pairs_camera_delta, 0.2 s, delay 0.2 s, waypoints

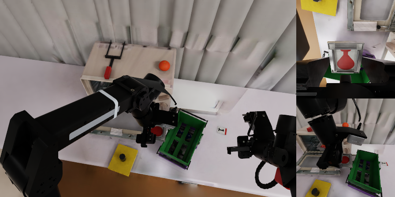R 296 135 599, -2 4 100, -100 5 -2, 30. L 16 109 676, 27 54 80, 13 -84 52, 66. Camera 793, 0 -53 -84

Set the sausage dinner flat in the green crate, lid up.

R: position x=+0 y=-1 z=+1 rotation rx=-0.3 ry=-0.2 rz=+0.3 grip=+1 | L: position x=+60 y=+11 z=-19 rotation rx=-1.1 ry=+6.3 rz=+10.8 grip=-3
